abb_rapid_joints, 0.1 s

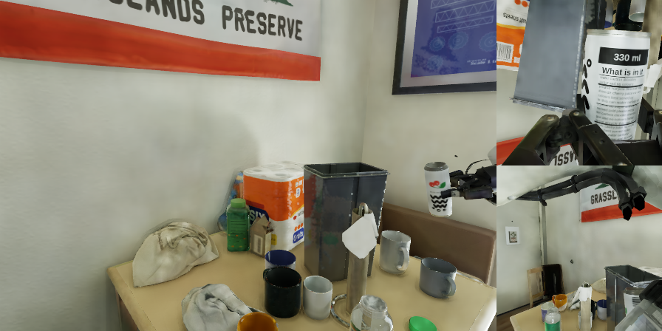R joints -41 25 -16 -107 76 90 -142, 531 -332 310, 69 66 -29, -71 69 -12, 52. Camera 260 569 538, 77 -60 -20, -61 -79 0
MoveAbsJ [-41.5,25.5,-15.9,-106.9,76.3,90.2,-142.4], vmax, fine, tool0;
g_MoveTo 52.3;

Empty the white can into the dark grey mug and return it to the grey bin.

MoveAbsJ [-36.3,15.8,-16.2,-107.4,69.8,96.6,-133.4], vmax, fine, tool0;
g_MoveTo 52.5;
